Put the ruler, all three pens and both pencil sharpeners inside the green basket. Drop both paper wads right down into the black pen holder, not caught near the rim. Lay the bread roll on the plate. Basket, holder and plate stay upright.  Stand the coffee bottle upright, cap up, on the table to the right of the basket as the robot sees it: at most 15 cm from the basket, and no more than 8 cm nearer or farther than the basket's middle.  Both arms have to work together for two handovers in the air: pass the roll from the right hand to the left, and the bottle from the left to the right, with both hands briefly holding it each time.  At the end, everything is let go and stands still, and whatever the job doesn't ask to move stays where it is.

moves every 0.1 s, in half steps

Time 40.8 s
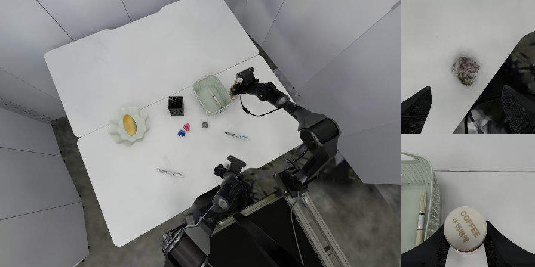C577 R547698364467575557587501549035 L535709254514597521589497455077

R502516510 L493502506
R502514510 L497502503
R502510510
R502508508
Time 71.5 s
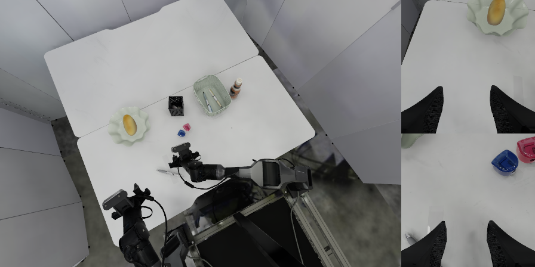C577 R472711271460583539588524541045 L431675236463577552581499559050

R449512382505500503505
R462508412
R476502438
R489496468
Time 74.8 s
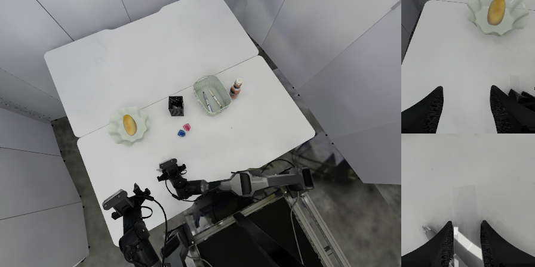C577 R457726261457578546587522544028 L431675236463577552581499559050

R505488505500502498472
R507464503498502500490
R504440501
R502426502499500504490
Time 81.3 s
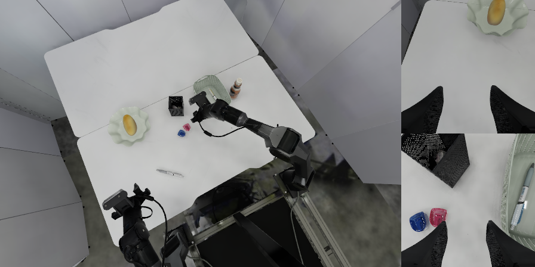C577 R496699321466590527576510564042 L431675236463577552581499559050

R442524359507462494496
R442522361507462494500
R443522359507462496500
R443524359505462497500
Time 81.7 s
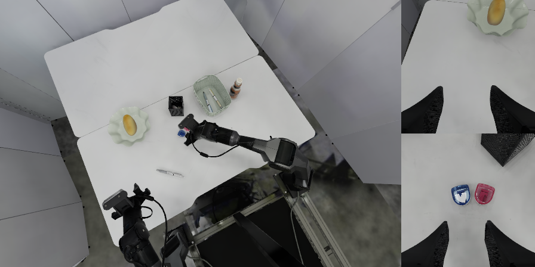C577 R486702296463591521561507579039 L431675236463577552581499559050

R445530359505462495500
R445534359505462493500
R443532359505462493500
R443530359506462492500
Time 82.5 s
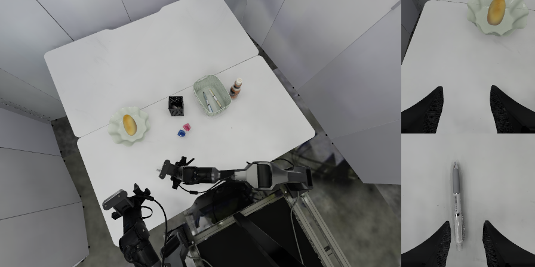C577 R468712252463593508527502596034 L431675236463577552581499559050

R490508465503488497500
R495502489502494498500
hold
hold
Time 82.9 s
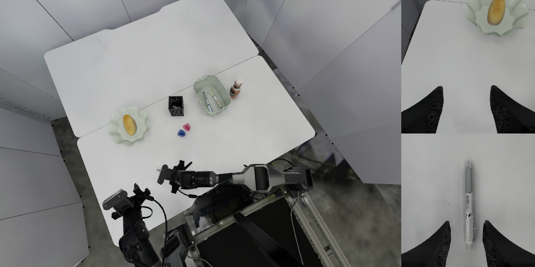C577 R467713248464593508524501597034 L431675236463577552581499559050

hold
hold
hold
R495516505
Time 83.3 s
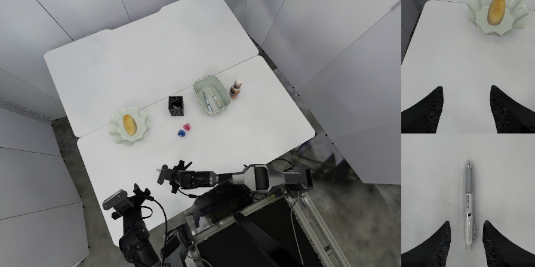C577 R467713248464593508524501597034 L431675236463577552581499559050

R487532507
R477552509500502502500
R470566511
R470560511
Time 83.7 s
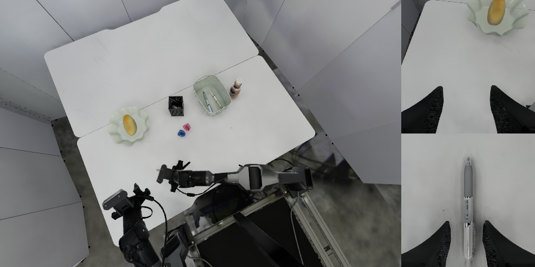C577 R465722249466594508524501597034 L431675236463577552581499559050

R472550511
R477532509
R479520507
R487516505
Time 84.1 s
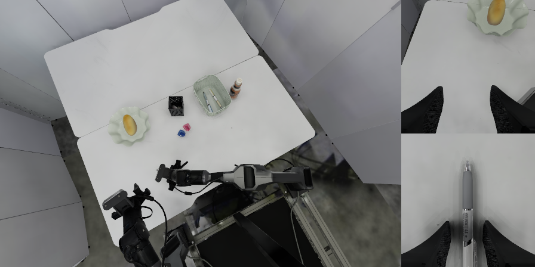C577 R462727250464593508524501597034 L431675236463577552581499559050

R495514503
R499514504500500500465
R499516504502500498465
R501516504502500498481
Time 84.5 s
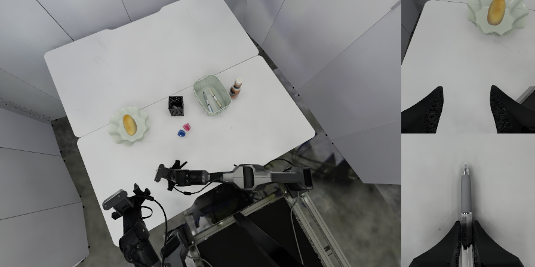C577 R460727250462592508524502597010 L431675236463577552581499559050

R505516505502502498490
R507502505502502498490
R507490503500500500490
R507466505500500502490
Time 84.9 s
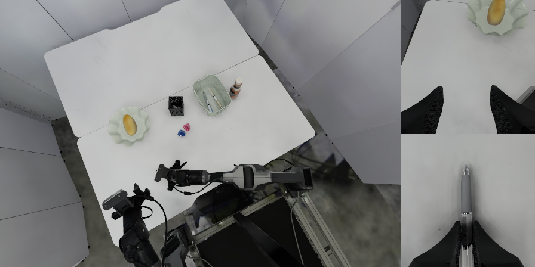C577 R461727250463592508524502597010 L431675236463577552581499559050

R505442503501500504490
R500428502502500508490
R498418500500500510490
R496434499500500508490
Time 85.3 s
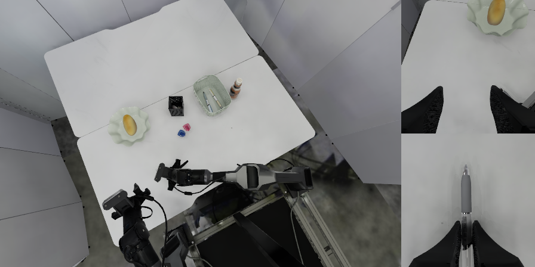C577 R461720251461592508524502597010 L431675236463577552581499559050

R498458498
R498474500
R496474499
R496474499
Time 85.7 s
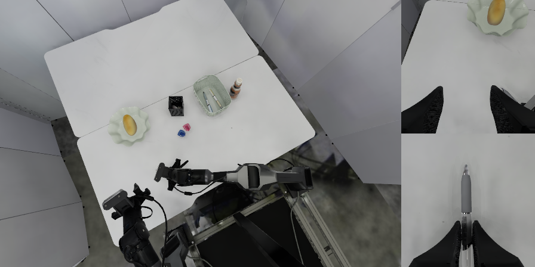C577 R462719251461592508525502597010 L431675236463577552581499559050

R496474499
R494476499
R496480499
R496488499
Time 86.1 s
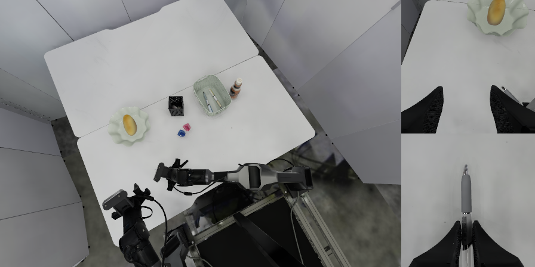C577 R461716251460591508524502597010 L431675236463577552581499559050

R498494498
hold
hold
R502504500
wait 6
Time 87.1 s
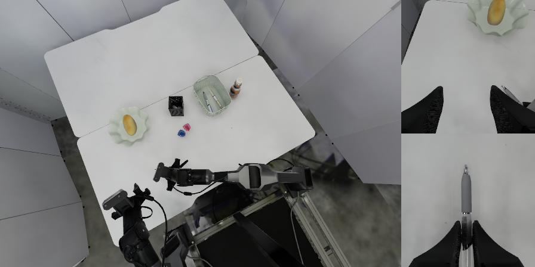C577 R461715251459591508524502597010 L431675236463577552581499559050

hold
hold
hold
R511494520502504502490
R521490540502508500490
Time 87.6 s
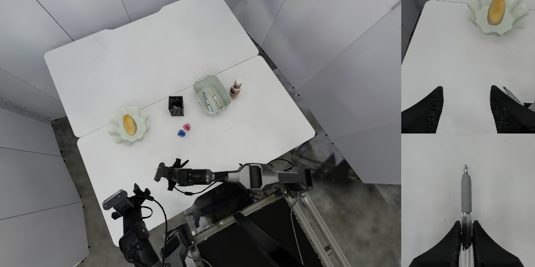C577 R463716252460591508525502597010 L431675236463577552581499559050

R540482579502516500490
R552474611504524501490
R563470633506528501490
R569470640506530501490
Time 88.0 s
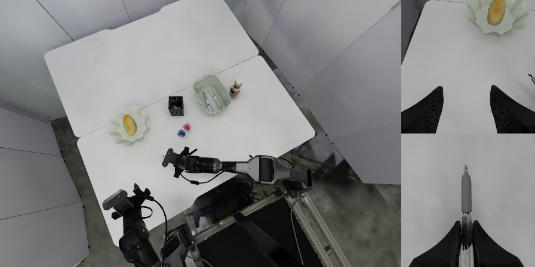C577 R472712268463592514536501593010 L431675236463577552581499559050

R571470640506528499490
R573470639506528499490
R572470637508528498490
R574470637508528498490
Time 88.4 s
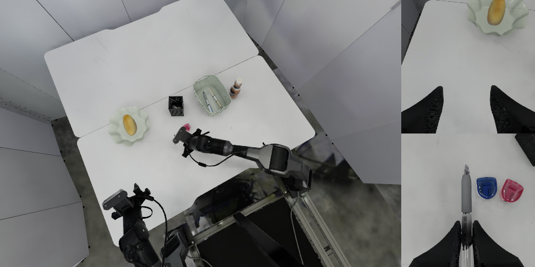C577 R484706291467592522551498586010 L431675236463577552581499559050

R574470637508528498490
R576470637505528497490
R578472636505528495490
R582472635505526495490
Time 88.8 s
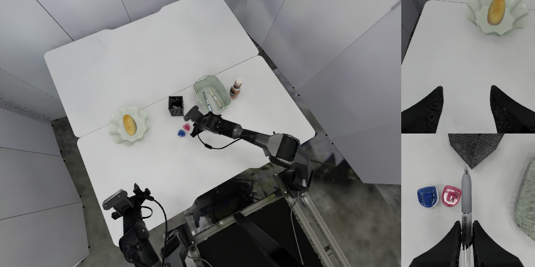C577 R497702314472591529565496576010 L431675236463577552581499559050

R582468635507526494490
R580462636507526494490
R578462636507526494490
R580470636506526492490
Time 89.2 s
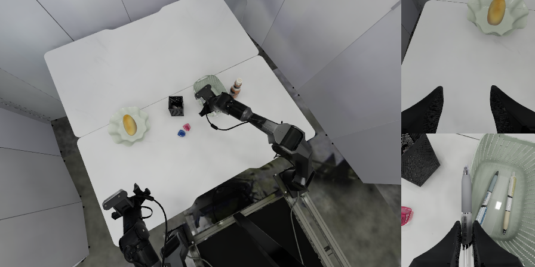C577 R509695336477591536576493565010 L431675236463577552581499559050

R572504619502524489490
R564534602497520488490
R547580571492514483490
R534614550487510480490
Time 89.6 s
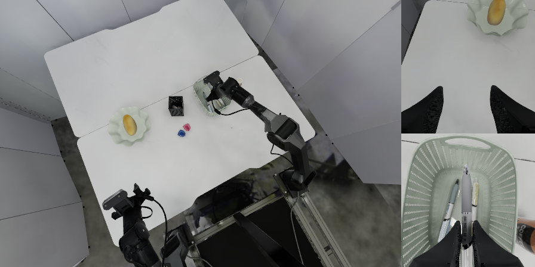C577 R519701353486592536582490556010 L431675236463577552581499559050

R520622526488506482490
R511614514489502486490
R506586507494500491490
R498560509
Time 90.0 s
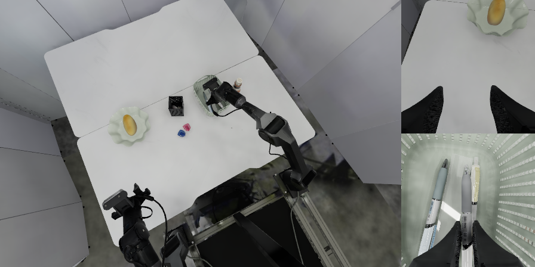C577 R521719354493595530582488556010 L431675236463577552581499559050

R498532509
R500516508
R503512505502502498516
R505510505502502498516
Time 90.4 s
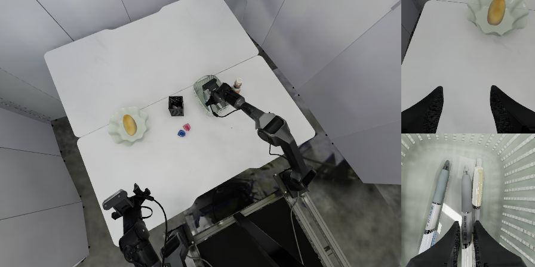C577 R520721354492595530582489556018 L431675236463577552581499559050

R505510505502500498511
R503510505
R505510503
R504508501
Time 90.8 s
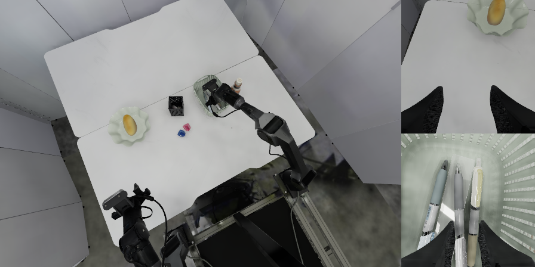C577 R520722355493595531581487557024 L431675236463577552581499559050

R502504502
hold
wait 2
R500478500502502502500 L511510520496508499500
R502454500503502503500 L523520540492518500500
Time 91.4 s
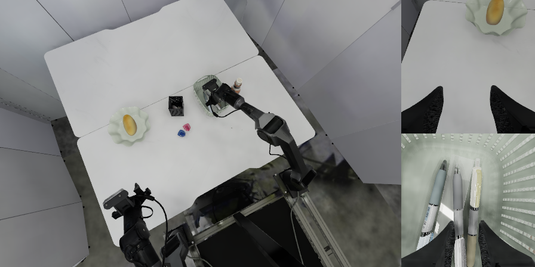C577 R520722355493595531582487556024 L432675237464577552582500557050

R509418494506502507500 L545536572485532499500
R514386491509500510500 L557546598483542498500
R539382475511502512500 L565552616481550498507
R559394462509502514500 L571554625479554499507
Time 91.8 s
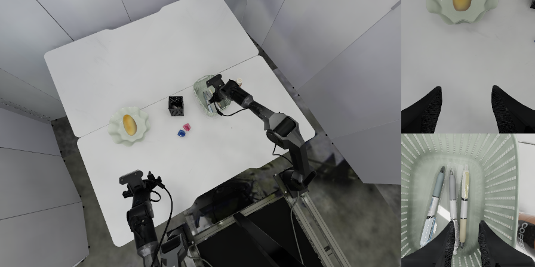C577 R525707352490593535583488555024 L442685251479585548593503535055

R581418449509504514500 L576556628480556501506
R592434444507506515500 L577554630480558501500
R602442436508506517500 L578556628480558501505
R610444432508506517500 L582558627477558499500
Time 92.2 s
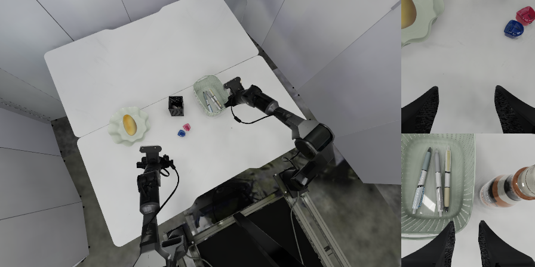C577 R542696342485591539585492552024 L454694273493591542600506503061

R611444430508506519500 L585562620475558497505
R611444430508506519500 L588564616473558498500
R604450433508504517500 L583560606475554497500
R597454437507504515500 L577554597477550497500
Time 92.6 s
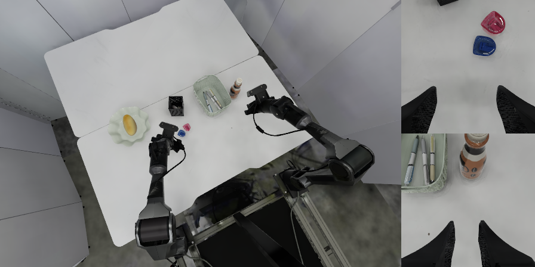C577 R562688331480588543588497547024 L466705293505596529596504471065

R571462451507502513500 L561542570481540496500
R549470464506500509500 L548530549485530495500
R522480481504498507500 L532516522489516496500
R505488493 L520506508493508497500
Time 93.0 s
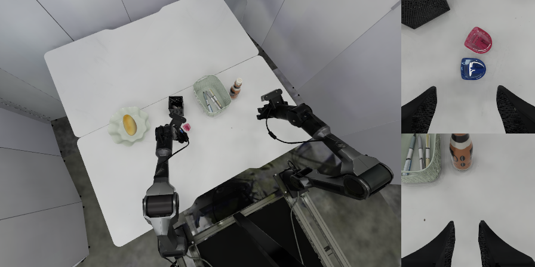C577 R571684325477586545589500546024 L472710301510597521590500457065

R495492497 L515502501
R495492497 L512500499
R496492499 L512502499
R496492499 L512502499
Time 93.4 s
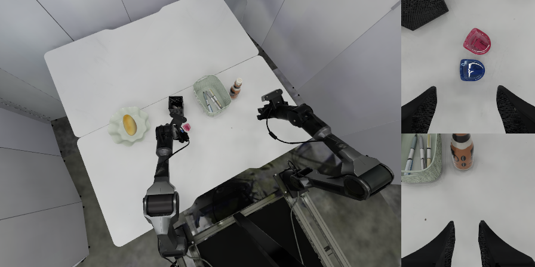C577 R571684325476586545589501546024 L472710301510597521590500456065

R496494499 L510502500
R498496500 L506502499
R498496500
hold
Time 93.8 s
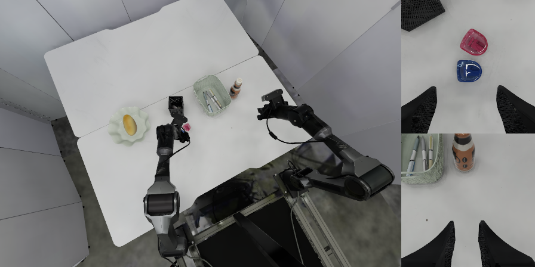C577 R571683325475585546588501547024 L473710301511597520590499456065

hold
L503526505
L507552513
L510574518
L511582522
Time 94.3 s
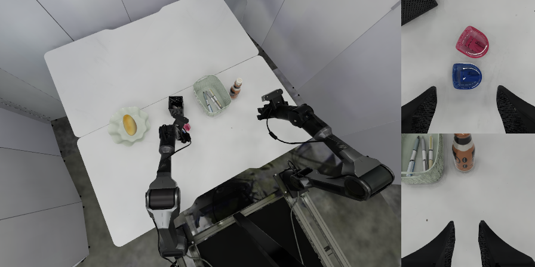C577 R571683325475585546588501547024 L475719302511598518590498456065

L509568521
L506552517
L503528514
L500512510
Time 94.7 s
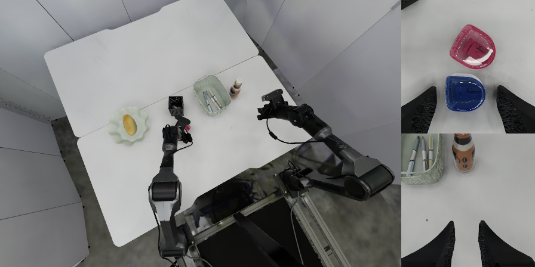C577 R571683325475585546588501547024 L476727303511598517590498456065

L498502509506502501460
L498498509506502501460
L497498507504500501460
L497500505504500501461
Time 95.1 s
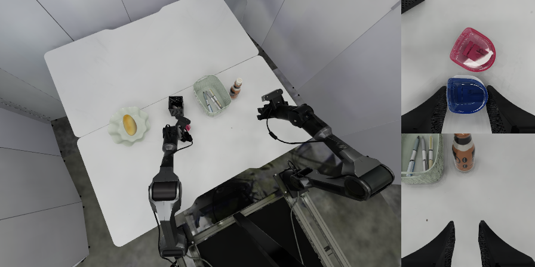C577 R571683325475585546588501547024 L476727304511598519589498455041

L498500502502500500461
L498500500502500500461
L498478498
L498456498
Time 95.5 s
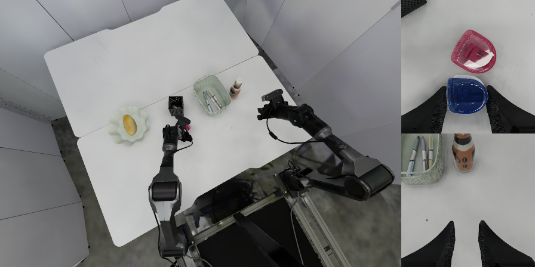C577 R571683325475585546588501547024 L476727305511597520589499455041

L498430498
L497414497
L497432497
L495460497
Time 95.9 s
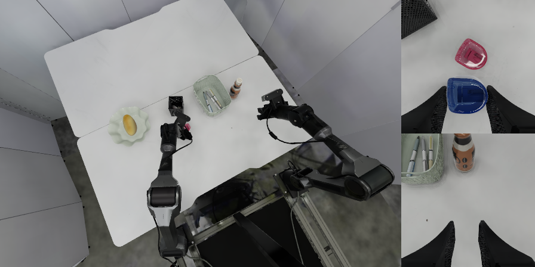C577 R571683325475585546588501547024 L476717305512597521589498455041

L495484497
L495490497
L496490499
L496490499
L496492499
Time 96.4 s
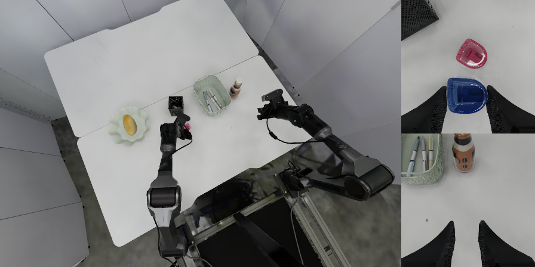C577 R571683325475585546588501547024 L476716305512597520589499455041

L498494498
L498496500
L498496500
hold
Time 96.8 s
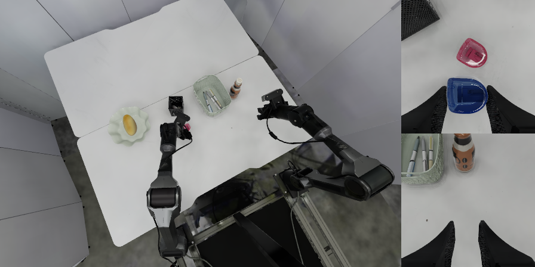C577 R571683325475585546588501547024 L476715305511597520589499455041

hold
hold
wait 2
L516504480498504500490
L534506461500506500490
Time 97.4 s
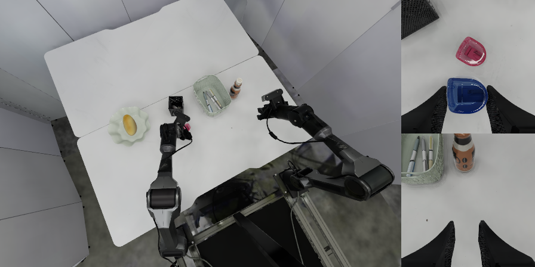C577 R571683325475585546588501547024 L476715303512597519589498455041

L569512425498514500490
L595516405500520500490
L601518403502520500490
L593520411504518499490
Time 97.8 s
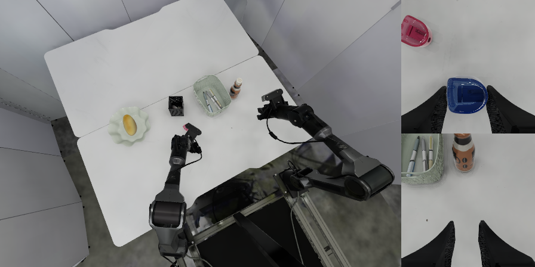C577 R571683325475585546588501547024 L490716287513598516584498446041

L563538443504510499490
L538554469504506499490
L520558489
L512558497
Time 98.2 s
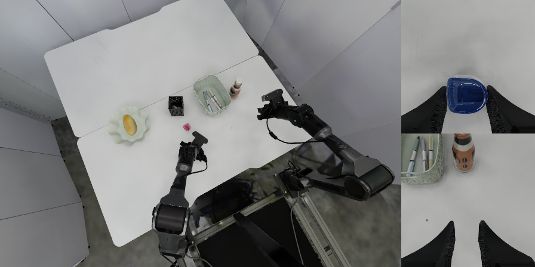C577 R571683325475585546588501547024 L495722282513597518582499443041

L510544498
L509528496
L509518496500502500524
L509516496500502500524
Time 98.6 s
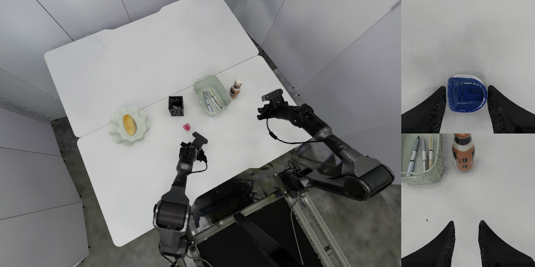C577 R571683325475585546588501547024 L495725282513597518583499444052

L509516494500502500520
L507516494
L505514495
L503508497
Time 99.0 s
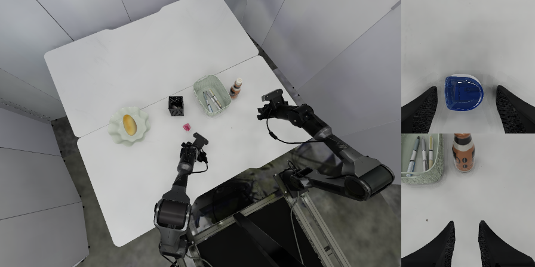C577 R571683325475585546588501547024 L496726281513597518582499443063

L502504500
hold
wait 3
R478510486498498498500 L497476495
R457516473495494497500 L493452489
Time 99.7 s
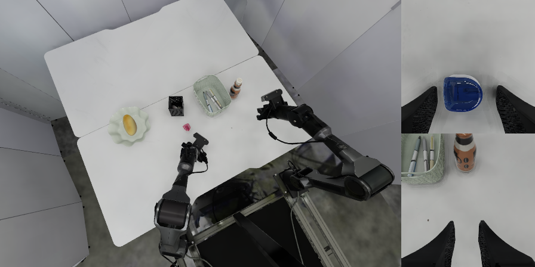C577 R569683324474585545588501547024 L496726281514597519582500443063

R421532450492486494508 L475418473502492500500
R399546435489482488508 L458396458504484499500
R382556424487478487510 L423398440510464500500
R376556422487478487507 L396408429516450500500
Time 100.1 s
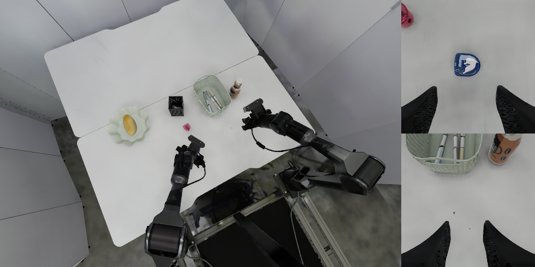C577 R551689313474589537582500557036 L490710274513596525588501452064

R373556420487478487509 L380420423521438501500
R373554418487478487506 L377424427525434501500
R375556418486478485508 L375426428527432500500
R375556418486476485506 L375426428529432502500
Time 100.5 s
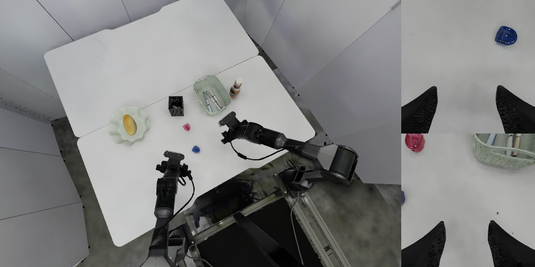C577 R529698299475593527573500568047 L470698261501592539599505487064

R377556417486476485509 L376426425529432502500
R376556415487476487507 L376426425529432502500
R383554416485478487508 L376426422529434502500
R390552420487480487505 L377428419527434502500
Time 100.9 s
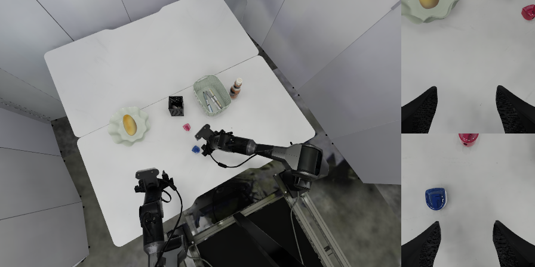C577 R507706286478596517564500577058 L449685249482584551597505526064

R418542438489484488500 L387434419523438501500
R442532454491488490500 L398440423520442498500
R473522473494492493500 L425454439516456498500
R493514487497496495500 L445462457512468499500
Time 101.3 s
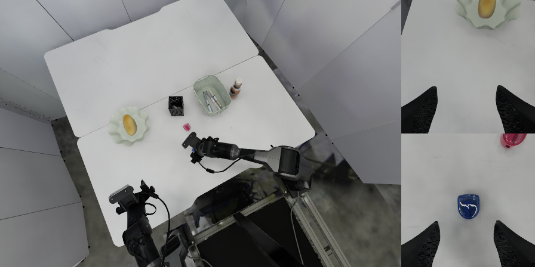C577 R497710279481597512559502581059 L433677238466578552584500555064

R501510496 L470472478508484500500
R503510497 L485480489504492501500
R503510497 L495486495
R504510499 L497488497
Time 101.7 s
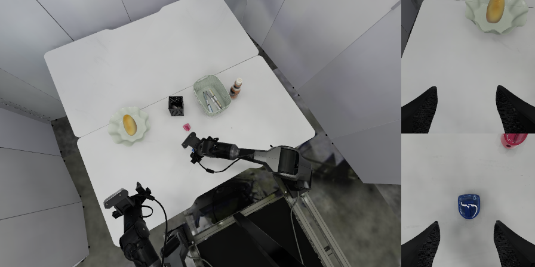C577 R497710279482598512559501581059 L431676236464577552581499558064

R504508499 L497488497
R502506500 L497488497
L495490497
L495494497
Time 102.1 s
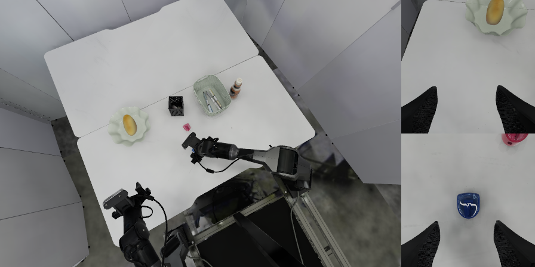C577 R498711279483598511558501581059 L431675236464577552581499559064

L498498498
hold
hold
R495516503
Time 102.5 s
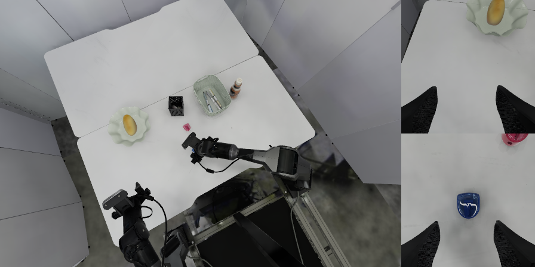C577 R498711279483598511558501581059 L431675236463577552581499559064

R492532508
R485556514500498502500
R477568517
R479564517
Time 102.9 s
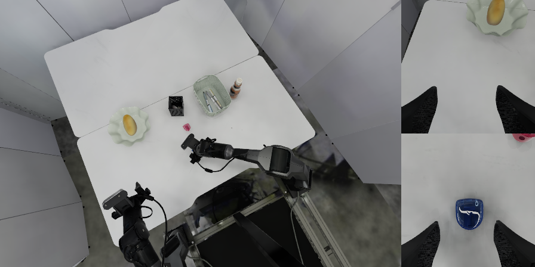C577 R496720280484598511557500582059 L431675236463577552581499559064

R481556517
R484540512
R486528511
R488514509
